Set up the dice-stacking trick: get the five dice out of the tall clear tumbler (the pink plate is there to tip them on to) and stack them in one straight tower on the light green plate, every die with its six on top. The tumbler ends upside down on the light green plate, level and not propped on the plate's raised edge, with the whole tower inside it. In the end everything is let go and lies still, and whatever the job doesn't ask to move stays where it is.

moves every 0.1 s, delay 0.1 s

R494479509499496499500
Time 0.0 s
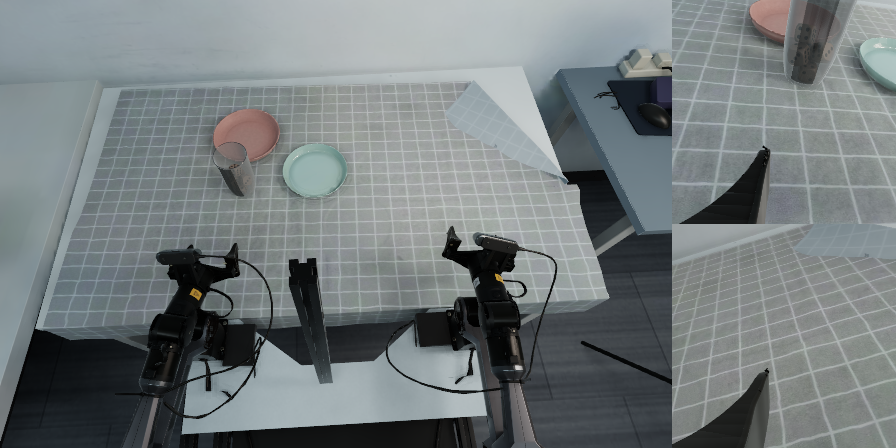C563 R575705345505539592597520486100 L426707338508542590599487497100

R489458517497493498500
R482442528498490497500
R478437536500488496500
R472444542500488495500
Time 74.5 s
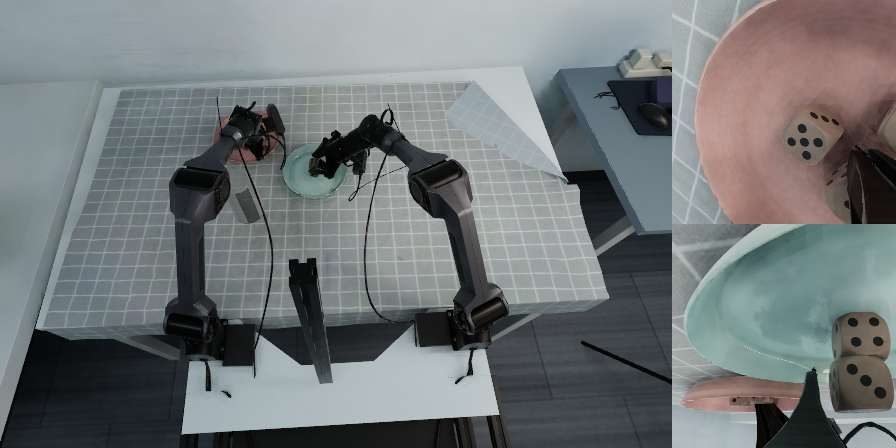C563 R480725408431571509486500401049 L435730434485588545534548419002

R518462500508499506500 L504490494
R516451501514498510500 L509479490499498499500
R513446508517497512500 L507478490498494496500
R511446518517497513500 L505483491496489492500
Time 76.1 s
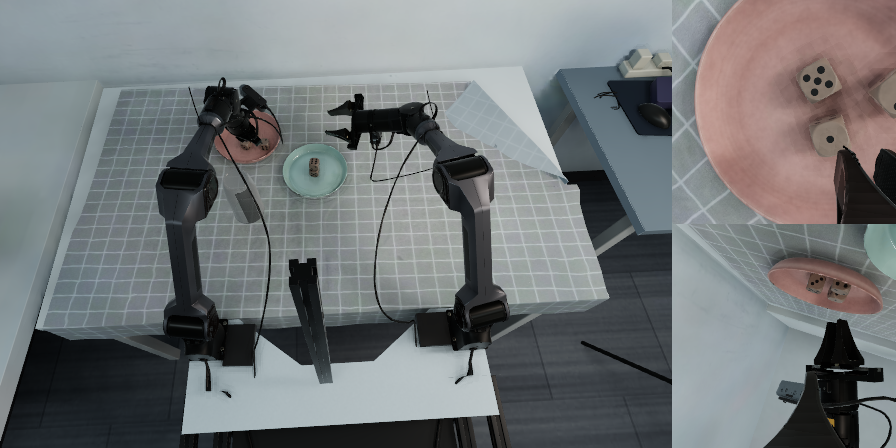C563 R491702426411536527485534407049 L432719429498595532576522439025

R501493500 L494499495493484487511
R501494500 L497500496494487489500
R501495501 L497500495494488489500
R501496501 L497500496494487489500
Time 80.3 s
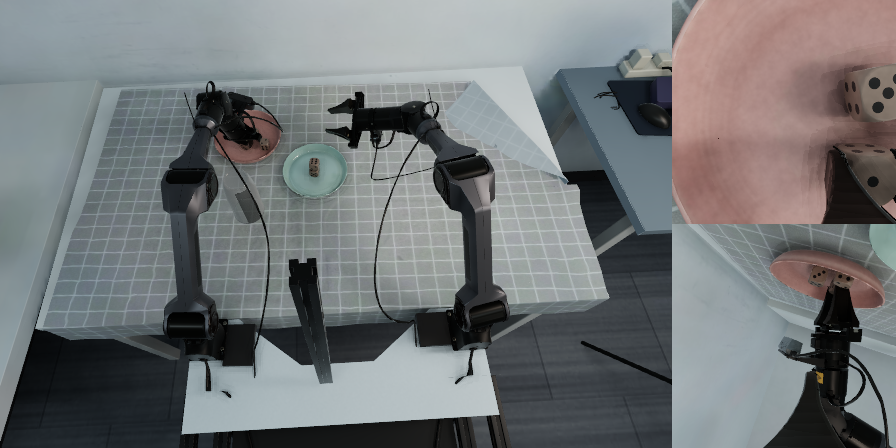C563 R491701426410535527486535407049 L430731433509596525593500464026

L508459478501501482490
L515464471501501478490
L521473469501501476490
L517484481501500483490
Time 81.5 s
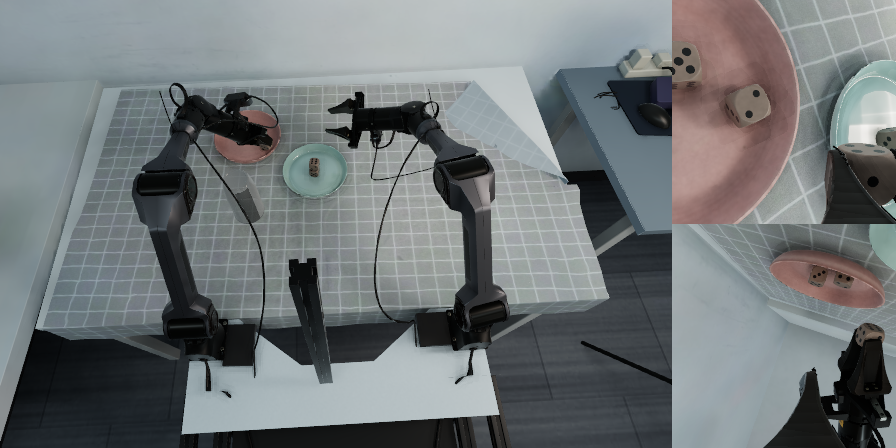C563 R491701426410535527486535407049 L450712419556579526581454465026

L532484499502501484490
L535484502502501483490
L538484505502501481490
L530487505502501484490
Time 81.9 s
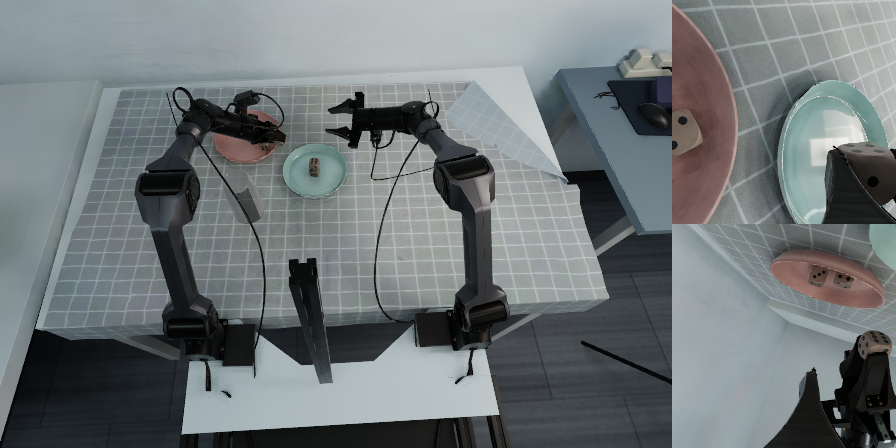C563 R491701426410535527486535407049 L461708419569567528572441464026

L530490508501501484490
L529491510501501484490
L529490512501501484490
L521490509502501488490
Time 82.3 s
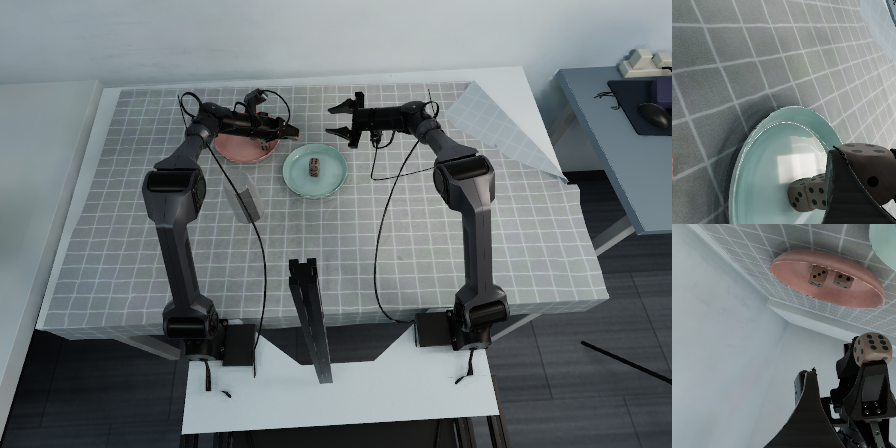C563 R491701426410535527486535407049 L470707422578556528562430465026

L517490510502502490490
L514490510502502491490
L514491510502502491490
L514491507502502491490
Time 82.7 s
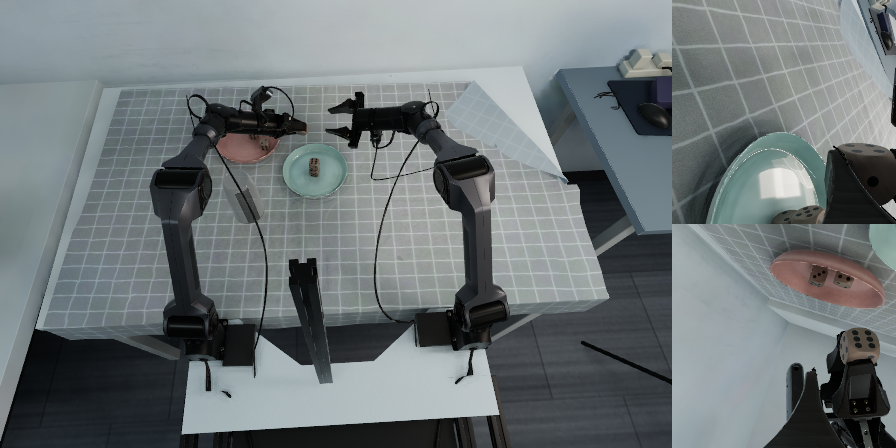C563 R491701426410535527486535407049 L474706426582548530557426465026

L513491505502503492490
L512491504502503492490
L511491504502503492490
L511491504502503492490
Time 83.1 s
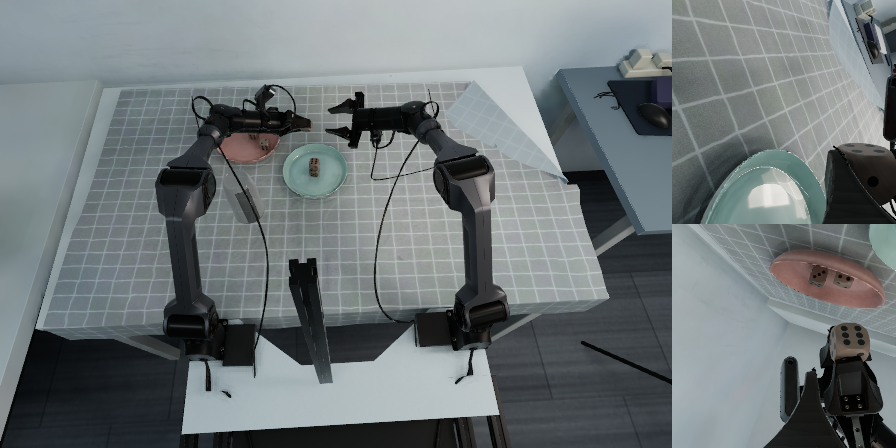C563 R491701426410535527486535407049 L477706428585543530552422464026

L509491503502503494490
L507491501502503495490
L505491499502503496490
L504492498501503497490
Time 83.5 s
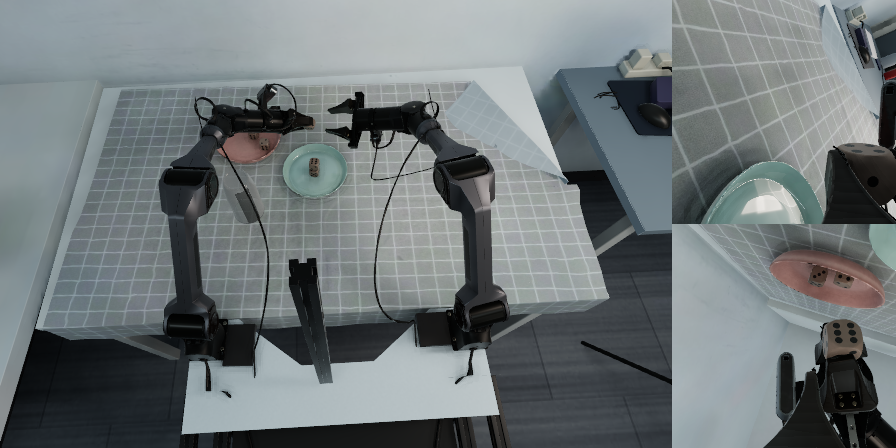C563 R491701426410535527486535407049 L479706430586540530549421464026

L504492498501503497490
L504492498501502497490
L503494498501502498490
L502496499
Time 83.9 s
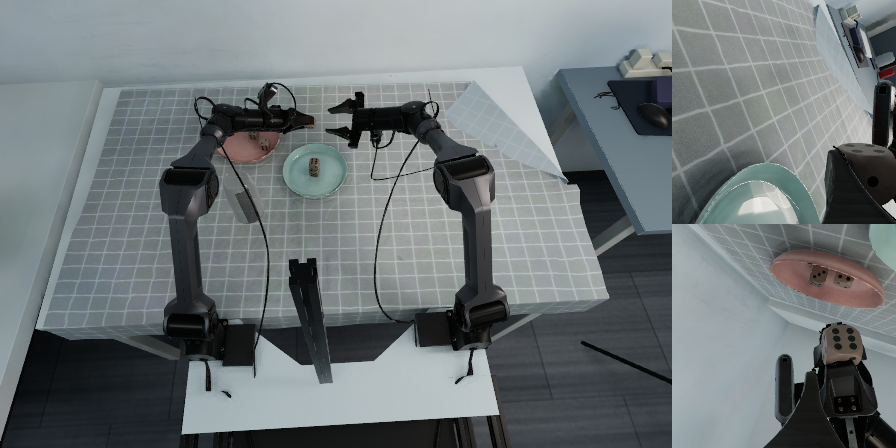C563 R491701426410535527486535407049 L479705429587538529547420463026

L501498500
hold
hold
hold
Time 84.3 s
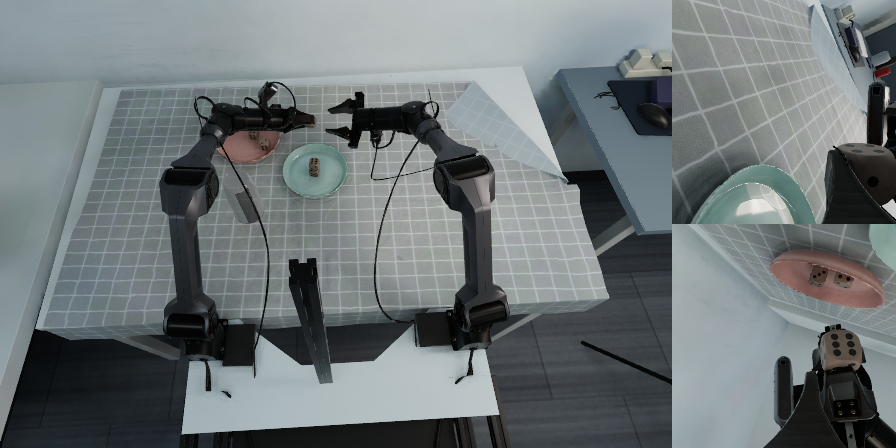C563 R491701426410535527486535407049 L480704429588537529546420462026

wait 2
R487505504
R473510509500501500500
R467512512
R468515511
R475514511
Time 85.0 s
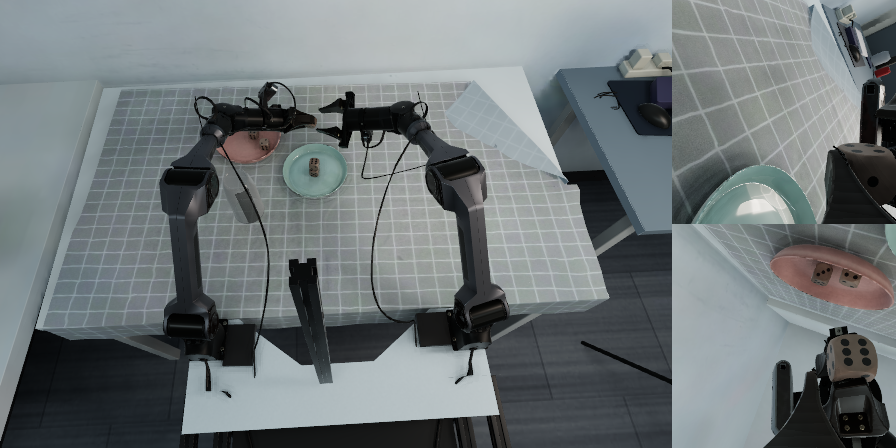C563 R483702427410534527486536408049 L480704429588537529546420462026

R486510509
R495507507
R500506505
R501506504
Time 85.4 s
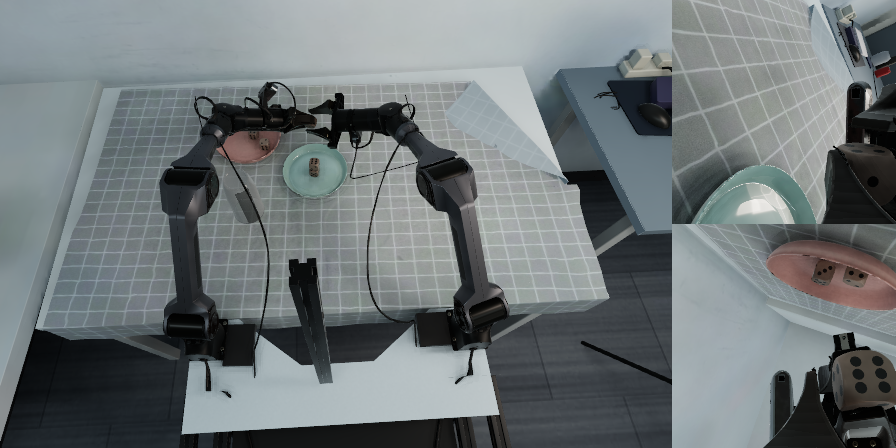C563 R478704429410534527485535407049 L480704429588537529546420462026

R501507503
R501506502
R501503502500501499460
R501501501501501499460
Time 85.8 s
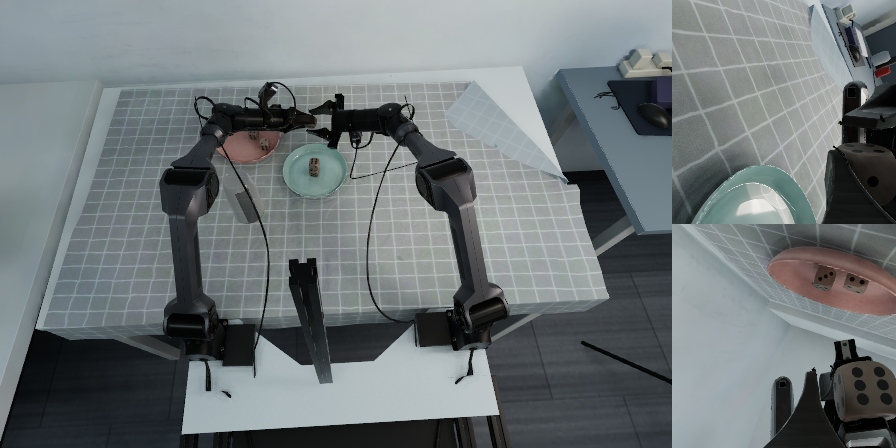C563 R478705429410535528485535408042 L480704429588537529546420462026

R500500501501500500465
R500500500500500500475
R500500500500500500475
R500500500500500500475
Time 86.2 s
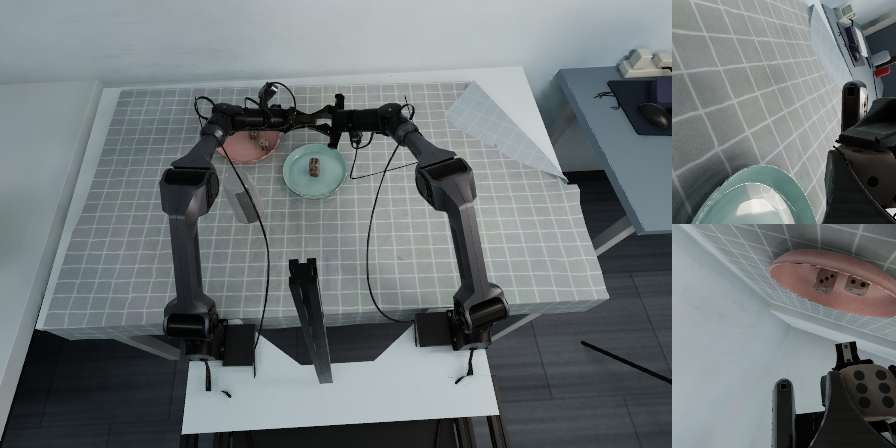C563 R478705430411535528485535408025 L480704429588537529546420462026

L500500500500500500525
L500500500500500500525
L500500500500500500520
hold
hold
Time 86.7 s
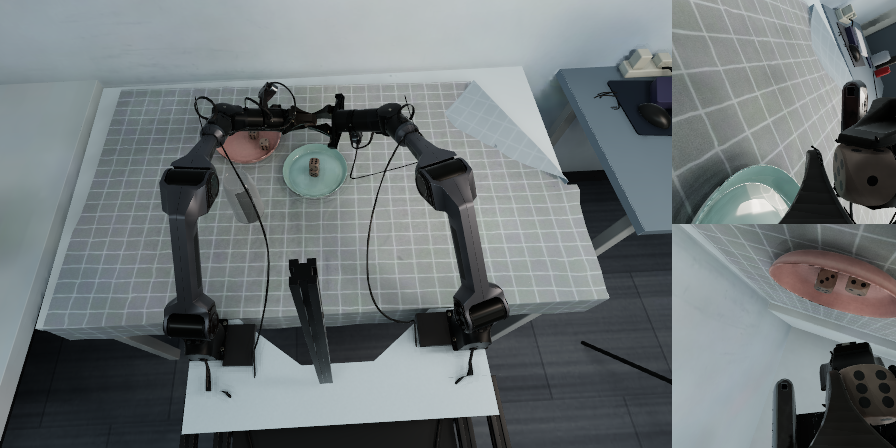C563 R478705430411535528485535408025 L480704429588537529546420462049

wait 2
R510498497502499497490 L485497499
R521497494504498494490 L471495498500499501500
R520499490508496487490 L464498499500497508500
R516498488511495483490 L459503503499495516500
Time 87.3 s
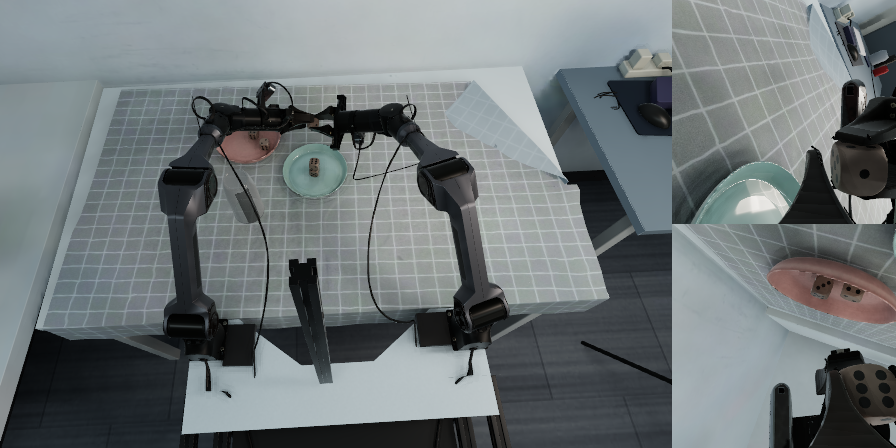C563 R481706429412538528487537408025 L477703429588538529547420462049

R508499484512494480490 L461508505499494521500
R504501483513494479490 L463512507498492523500
R500502482513493478490 L463511510500492524500
R499503482513493478490 L463510512500492524500
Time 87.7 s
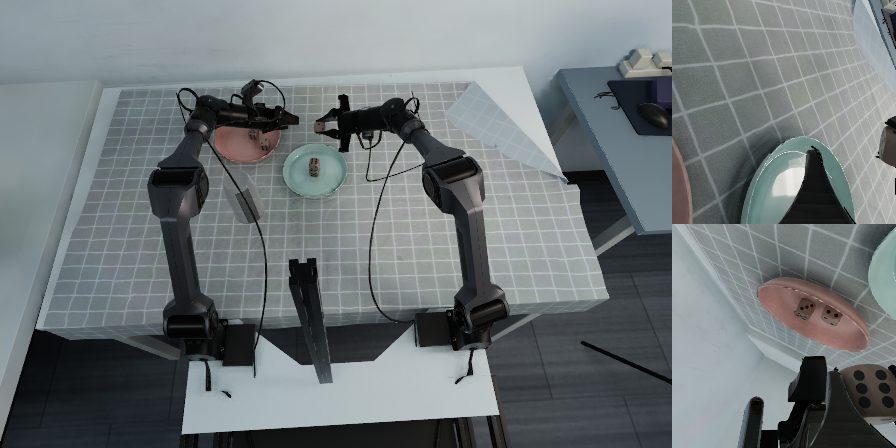C563 R484706425419552528502550413025 L466706429578555531563431465049

R500503483513494478490 L463509512500492524500
R501502484512495478490 L464509512500491524500
R500502485512495478490 L463510512501491524500
R500502485513495479490 L464510513501491524500
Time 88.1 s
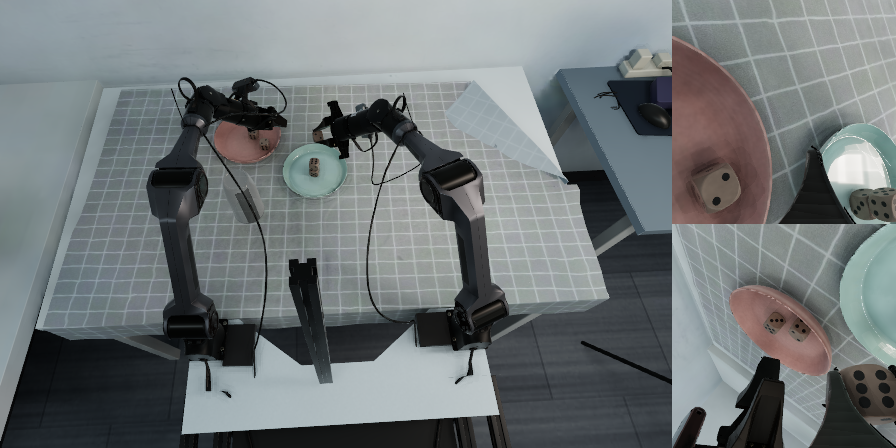C563 R483708419431566530523559422025 L456710431559573533580449470049

R500502485513494479490 L465510512501492524500
R500502485513494479490 L466509513501492523500
R500501485513494479490 L466513512501492523500
R500501486514494478490 L465515511500492523500
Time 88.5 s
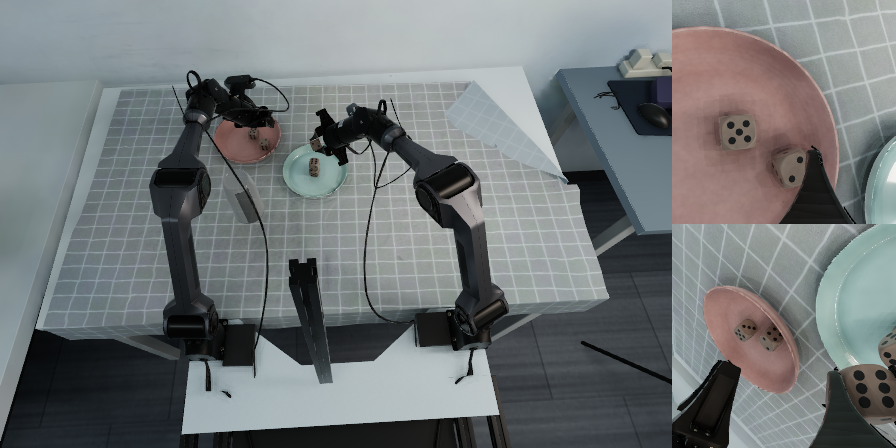C563 R483710413445576534542561432025 L446712434537586537592471475049

R499501486514494479490 L465515511500492524500
R499500487514494479490 L465514512500492524500
R499500487513495479490 L475509507500494517500
R500500486513495479490 L485506503499496509500
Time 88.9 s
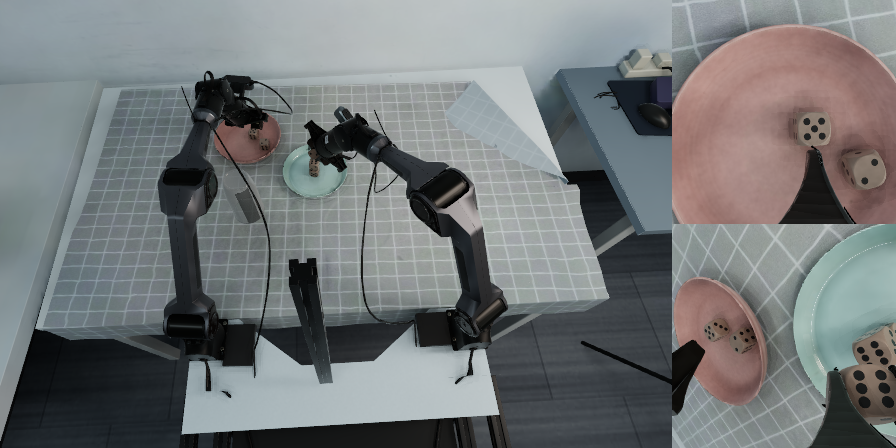C563 R482711409461582542561557445025 L436717437512592538598495481049

R500500485513494478490 L492502501500498504500
R501502484513494478490 L495500501
R502503485512494477490 L496500501
R503503485512495477490 L496500501
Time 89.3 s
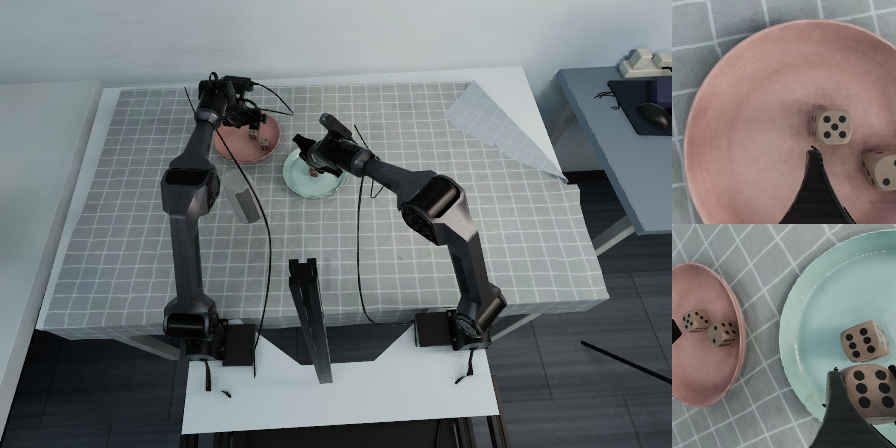C563 R480712404476582552577549458025 L434718438508593537598499482049

R503503486512495477490 L497500501
R503505486512495476490
R503507486512495476490
R504509485512495476490
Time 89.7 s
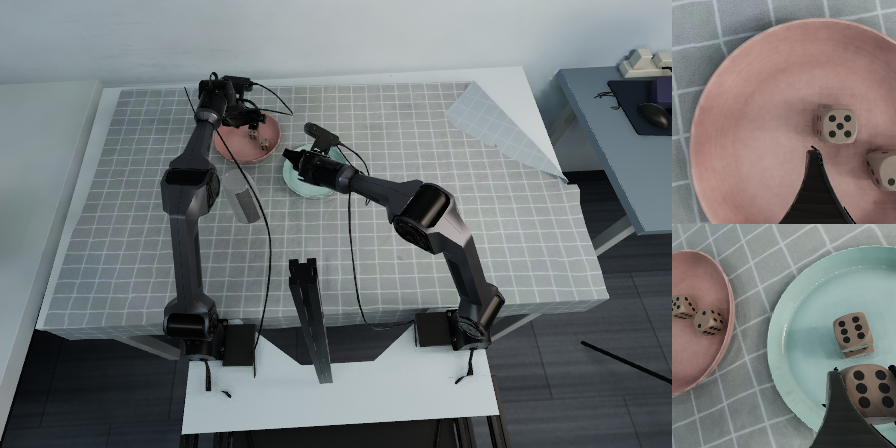C563 R479712399490578562589535470025 L434718438506593537599500483049

R504508486511495477490
R504506489510496479490
R504505491509497482490
R506504495506498488490
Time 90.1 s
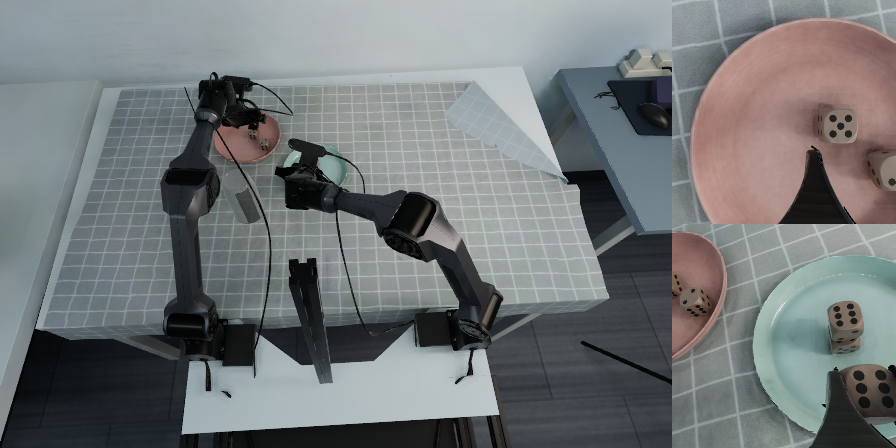C563 R478713395501570571596518480025 L434718438506593537599500483049

R505503496505498489490
R505503495506498488490
R505504494507498486490
R504504493507498487490
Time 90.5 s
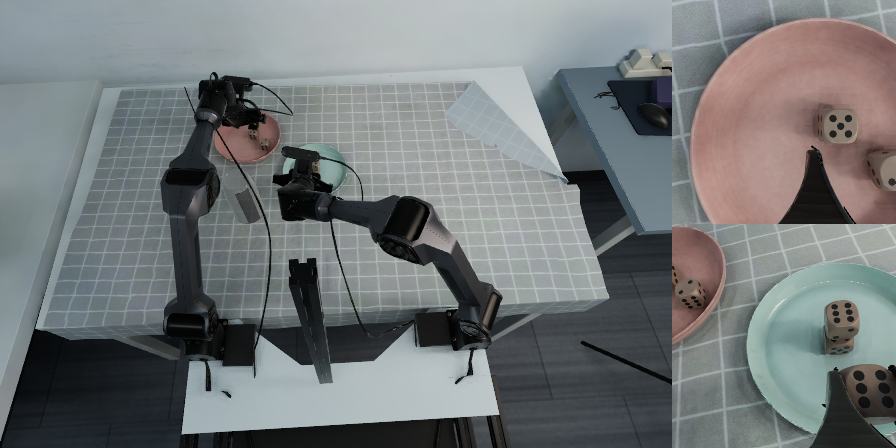C563 R478714393506565575598509484025 L434718438506593537599500483049

R504503495504499490490
R506502498502500494490
R506501500501501496490
R506501501501501497490
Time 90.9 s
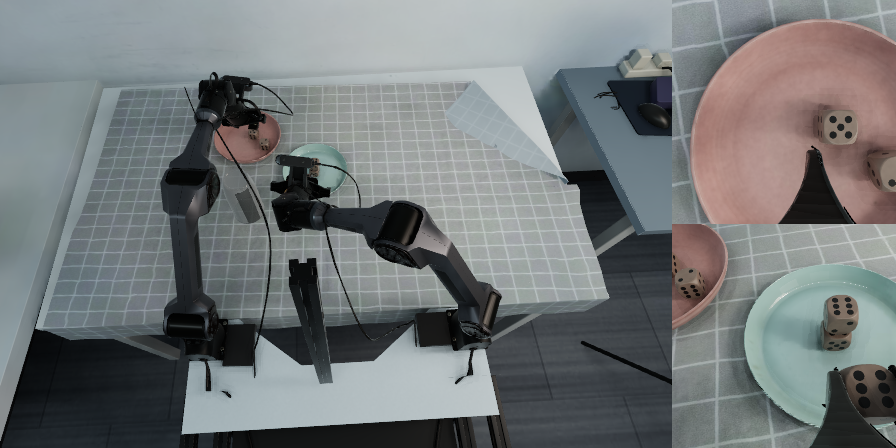C563 R477714391508562578599503487025 L434718438506592538599500483049

R506500501501501497490
R506501501501501497490
R505501501501500497490
R503501500
